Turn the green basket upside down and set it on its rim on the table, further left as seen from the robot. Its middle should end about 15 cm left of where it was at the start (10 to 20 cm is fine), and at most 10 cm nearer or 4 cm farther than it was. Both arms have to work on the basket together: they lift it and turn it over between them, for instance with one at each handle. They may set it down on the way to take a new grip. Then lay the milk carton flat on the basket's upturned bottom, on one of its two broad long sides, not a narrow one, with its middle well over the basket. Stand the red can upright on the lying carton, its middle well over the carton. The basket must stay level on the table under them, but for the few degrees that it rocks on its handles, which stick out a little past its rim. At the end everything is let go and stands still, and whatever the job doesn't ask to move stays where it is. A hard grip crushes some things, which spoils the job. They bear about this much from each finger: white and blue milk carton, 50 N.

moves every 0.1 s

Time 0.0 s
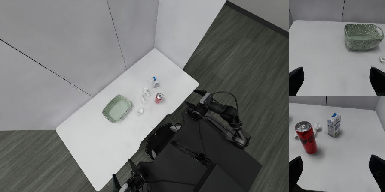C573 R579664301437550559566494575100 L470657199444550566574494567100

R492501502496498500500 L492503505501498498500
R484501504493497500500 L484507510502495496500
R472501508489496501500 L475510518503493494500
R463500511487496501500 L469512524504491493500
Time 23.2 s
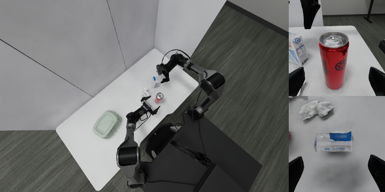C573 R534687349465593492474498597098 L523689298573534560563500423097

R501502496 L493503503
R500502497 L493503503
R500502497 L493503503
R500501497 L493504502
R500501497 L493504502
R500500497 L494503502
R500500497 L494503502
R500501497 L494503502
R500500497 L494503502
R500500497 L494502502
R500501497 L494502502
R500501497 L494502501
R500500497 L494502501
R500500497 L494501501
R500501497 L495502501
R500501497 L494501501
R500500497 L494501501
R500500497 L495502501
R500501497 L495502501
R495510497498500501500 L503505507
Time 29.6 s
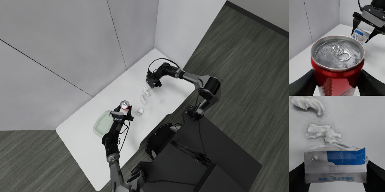C573 R513683335468595505433474570064 L470660284523538590597499476057

R479471491513486504490 L458483479502486502490
R478471490513486504490 L458484479502485502490
R477471490513486504490 L458484479502485502490
R476471490513486505490 L458484478502485502490
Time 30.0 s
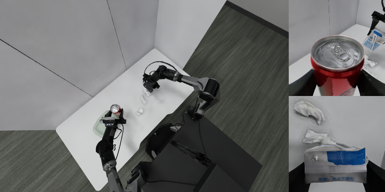C573 R507679329467594509423468555064 L457658278507538592600500492057

R476471490513487505490 L459484478502485502490
R475473489513487505490 L459485477502485502490
R474473489513487506490 L459485477502485503490
R473474489513486506490 L459485476501485503490
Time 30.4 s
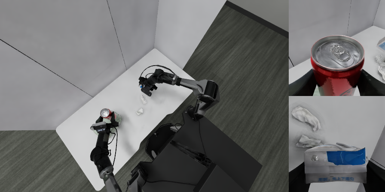C573 R501676324464593512417463541064 L445656272494538592600500507057

R473476489513486506490 L459485476501485503490
R472476488513487506490 L459485476501485503490
R471475487513487506490 L458483476502485503490
R471475487513487506490 L458482476502485504490
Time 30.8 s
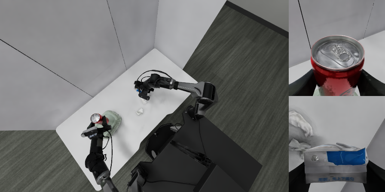C573 R493673318460590516412458521064 L431656263477540589597500525057

R471474486513487507490 L458480475502485505490
R471475486513487507490 L458480474501485505490
R470474485513487507490 L458480474501485505490
R467473482514485508490 L459480475501486505490
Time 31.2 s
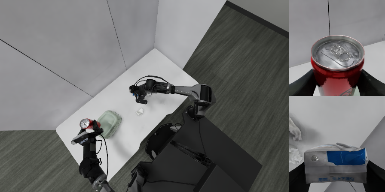C573 R485672311456588519411455503064 L418654256462540583591501541057

R464472479515484509490 L461481475501487505490
R470474484513487508490 L470484482501490504490
R469473483513488509490 L472486483501491504490
R467472481514487509490 L472486482501491504490
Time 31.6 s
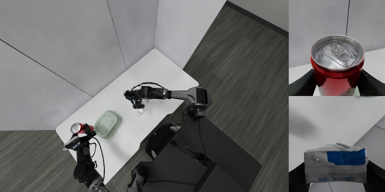C573 R477670305451585521413453486064 L409652250453540579587502550057

R472473485513489509490 L477486485501493504490
R470473482513487510490 L484486489501495504490
R467472480514486510490 L491487494501497503490
R471472484513489510490 L494488496501498503490
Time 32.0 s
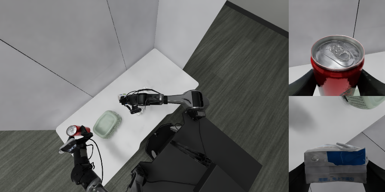C573 R469669297445580523418453468064 L405652247449540577584502554057

R470472481513488510490 L494488496501498503490
R468471479515487511490 L495488497501499504490
R472471483513489511490 L495488497501499504490
R470471480514488511490 L495488497500499504490
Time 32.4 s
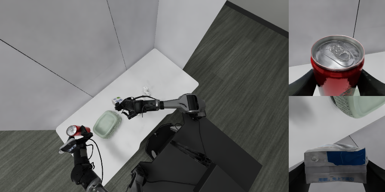C573 R459668289438574525426455449064 L405652247449540577584502554057

R468470477515487512490 L495488497501499504490
R473471483512489511490 L495487497501499504490
R472471480513488511490 L495487497501499504490
R469471477515487512490 L495487497501498504490
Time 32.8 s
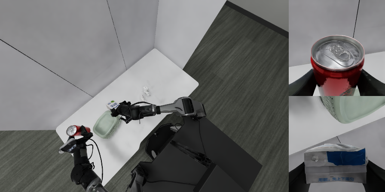C573 R451668282431568525436460435064 L405652247449540577584502554057

R475471483513490511490 L495487497501499504490
R474472479514489512490 L495487497501499504490
R471472476516488513490 L496487497501499504490
R467473473519486514490 L495487497501499504490
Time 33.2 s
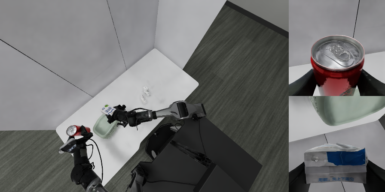C573 R443669274425561525447467422064 L405652247449540577584502554057

R467474471521485514490 L495487497501499504490
R469477472521485513490 L495487497501499504490
R471478473521485512490 L495487497501499504490
R474481476522486511490 L495487497501499504490
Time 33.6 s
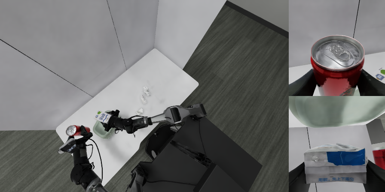C573 R434673265417551523464483408064 L404651247449539577584502554057

R477483478522486511490 L496489497500499503490
R482490484518489510490 L497491497500499503490
R486496489514492509490 L497491497500499503490
R490496494508495509490 L498491498501499503490
